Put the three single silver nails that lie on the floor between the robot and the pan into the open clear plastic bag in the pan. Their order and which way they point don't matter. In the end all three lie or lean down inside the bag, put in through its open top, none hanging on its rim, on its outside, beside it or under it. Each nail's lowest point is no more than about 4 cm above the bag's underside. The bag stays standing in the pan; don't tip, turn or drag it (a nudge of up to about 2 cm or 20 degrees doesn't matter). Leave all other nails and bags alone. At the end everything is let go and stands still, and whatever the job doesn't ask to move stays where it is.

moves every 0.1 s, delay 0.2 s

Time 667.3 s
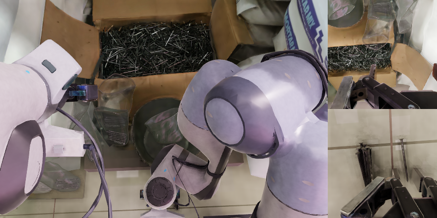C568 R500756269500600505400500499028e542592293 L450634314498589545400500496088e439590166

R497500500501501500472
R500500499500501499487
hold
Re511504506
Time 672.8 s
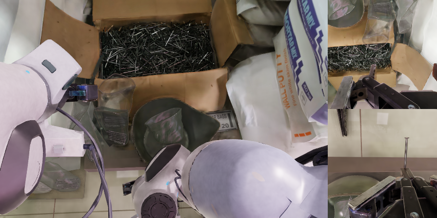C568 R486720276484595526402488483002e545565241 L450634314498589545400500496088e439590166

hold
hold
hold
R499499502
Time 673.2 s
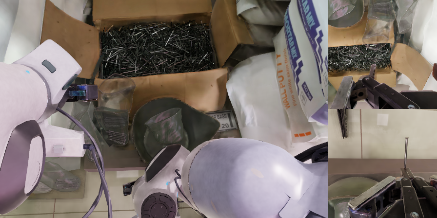C568 R486721276484595525402488483002e545565242 L450634314498589545400500496088e439590166

hold
hold
hold
hold
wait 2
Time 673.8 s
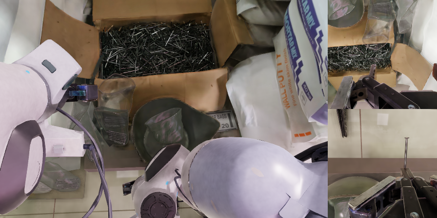C568 R486720276484595526402488484002e545565242 L450634314498589545400500496088e439590166

R497483512505497502497
R494465525510495504497
R497451541515493505497
R504442553519492505497
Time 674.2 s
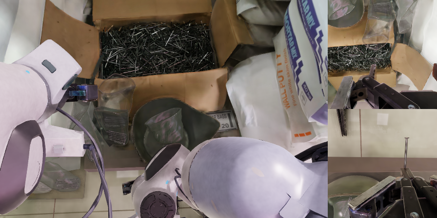C568 R484718279482595526403487480002e545565238 L450634314498589545400500496088e439590166

R513446554519494503497
R518454550516494501497
R521463545513495500497
R517476530509496499497
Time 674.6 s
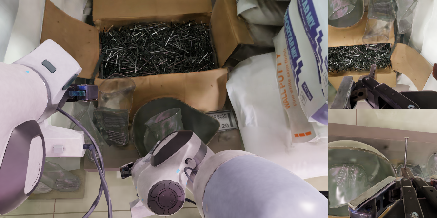C568 R484705293477589538404487474002e547564229 L450634314498589545400500496088e439590166

R516480530507496499497
R515482531507496499497
R515480537508496499497
R509485527506498500497
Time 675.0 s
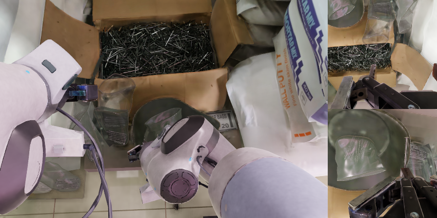C568 R491698305477586546406491468002e550564226 L450634314498589545400500496088e439590166

R506490530505498499497
R506494533506498498498
R508495541507497497497
R505498531504498498497
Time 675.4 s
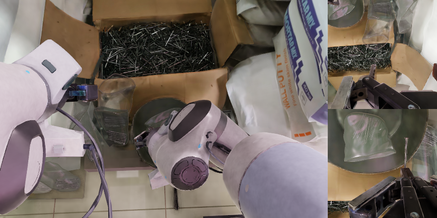C568 R494694314477583551406495466002e552564228 L450634314498589545400500496088e439590166

R502501533505498498497
R501504537506497497497
R500504536506497497498
R498507539507498497497
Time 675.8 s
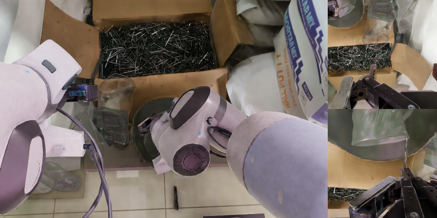C568 R496693325480580556407501464002e552563235 L450634314498589545400500496088e439590166

R497510541507498497497
R496515539507498497497
R494518535506498497498
R494521528505498498498
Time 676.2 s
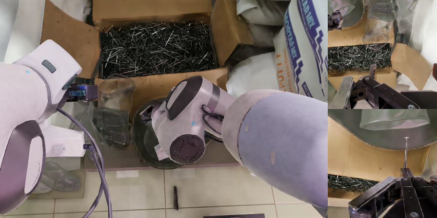C568 R497696338483576562408510463002e551565246 L450634314498589545400500496088e439590166

R494523521503498498498
R494523512
R495521505
R495517501
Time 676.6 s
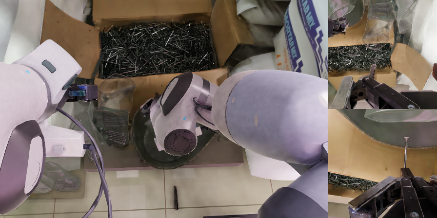C568 R497703344486575564408515463002e550567255 L450634314498589545400500496088e439590166

R495513499
R495509499502499502497
R495507500502499503497
R494506499502499503497
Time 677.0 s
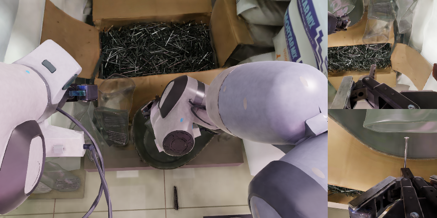C568 R498708344486575564408515463002e549568260 L450634314498589545400500496088e439590166

R494507499501499503498
R494507498
R494505499
R494502499
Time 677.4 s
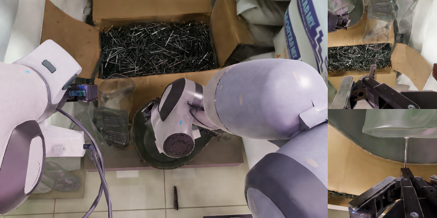C568 R498710344486575564408515463002e549569262 L450634314498589545400500496088e439590166

R493500500502499503497
R493498500502499503497
R493497500502499503498
R493497500
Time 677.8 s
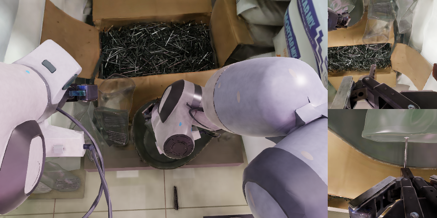C568 R498712343486575564408515463002e549570263 L450634314498589545400500496088e439590166

R495498500
R497498500
hold
hold
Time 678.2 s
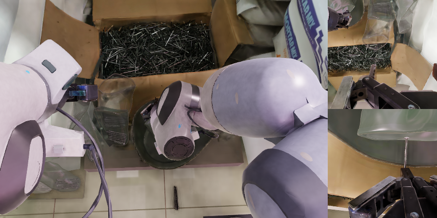C568 R496711343484574565408513462002e548570263 L450634314498589545400500496088e439590166

hold
hold
hold
hold
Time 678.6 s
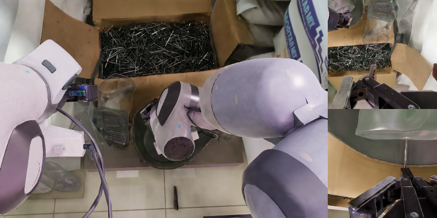C568 R496711343484574565408513462002e548570263 L450634314498589545400500496088e439590166

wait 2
R502502499
R502504497
R503506494
R505509490
R507512486
R510514483
R510514482
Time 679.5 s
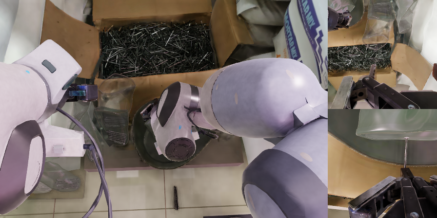C568 R497712342483573566408513462002e548570263 L450634314498589545400500496088e439590166

R510513483
R508511486
R508509488
R507509488
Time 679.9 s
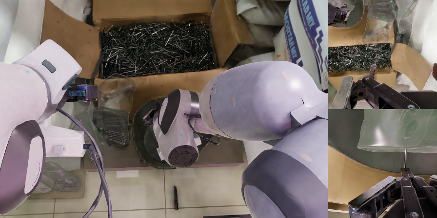C568 R499715339483574566408513462002e548570263 L450634314498589545400500496088e439590166

R507509489
R507509489
R507509489
R506507490
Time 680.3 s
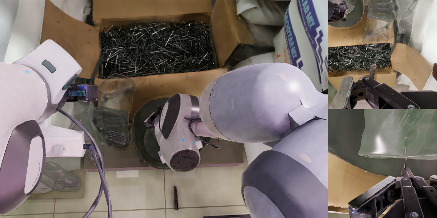C568 R500716337483574566408513462002e548570263 L450634314498589545400500496088e439590166

R505506492
R505505494
R504504495
R504504495
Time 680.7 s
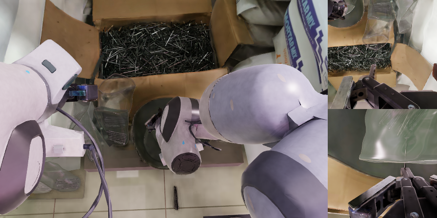C568 R500717336483574566408513462002e548570263 L450634314498589545400500496088e439590166

R504504495
R504504495
R503503496
R501501498
hold
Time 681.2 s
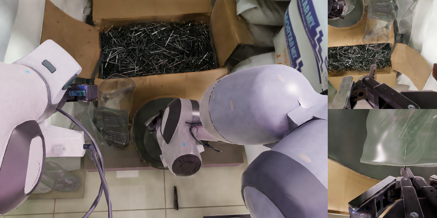C568 R501718335484574565408513462002e548570263 L450634314498589545400500496088e439590166

hold
hold
R500499501500500500514
R500499501500500500509
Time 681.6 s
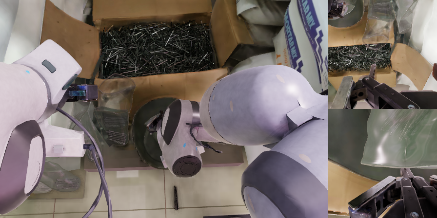C568 R501718335484574565408513462002e548570263 L450634314498589545400500496088e439590166

R500499501500500500509
hold
hold
hold
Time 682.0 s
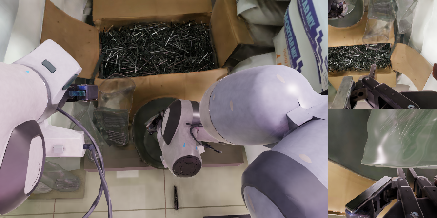C568 R501718335484574565408513462011e548570263 L450634314498589545400500496088e439590166

R499490502
R498482504
R497465505
R498449505
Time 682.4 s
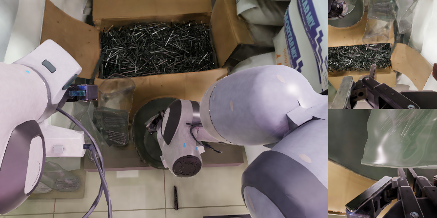C568 R501718335484574565408513462011e548569261 L450634314498589545400500496088e439590166

R501432501500500499540
R504421497501500499540
R505437496502500499540
R506458496503500499540
